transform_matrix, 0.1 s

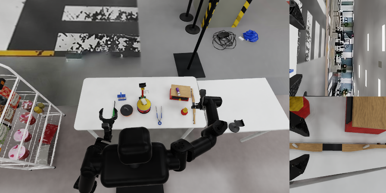R 484 -572 80, 29 -3 -96, -14 -99 -1, 40. L 467 229 241, 99 4 12, 4 -100 -4, 84. Camera -103 -36 1395, 49 -3 -87, -5 -100 1
right matrix: 0.948 -0.136 0.288 0.484 -0.132 -0.991 -0.031 -0.572 0.290 -0.009 -0.957 0.080; gripper: 0.040
left matrix: -0.116 0.042 0.992 0.467 -0.046 -0.998 0.036 0.229 0.992 -0.042 0.117 0.241; gripper: 0.084

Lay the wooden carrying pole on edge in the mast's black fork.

right matrix: 0.953 -0.134 0.273 0.482 -0.129 -0.991 -0.036 -0.576 0.275 -0.001 -0.961 0.076; gripper: 0.041
